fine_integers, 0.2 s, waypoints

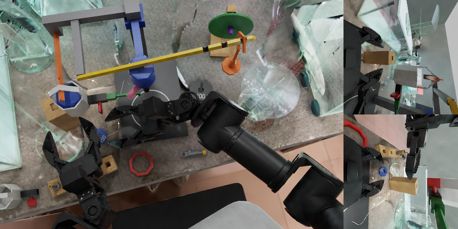R 404 151 42, 5 92 -39, 100 -5 0, 59. L 428 245 135, 95 24 -21, 24 -97 0, 78. Camera 200 16 977, 22 -5 -97, -23 -97 0
40432,15082,4167,-15426,-14718,-10228,5895,42781,24479,13460,-23100,-2771,-18717,7775

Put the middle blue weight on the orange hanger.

40532,18140,1367,-15470,-14677,-10266,6042,42811,24447,13368,-23215,-2670,-18630,7808
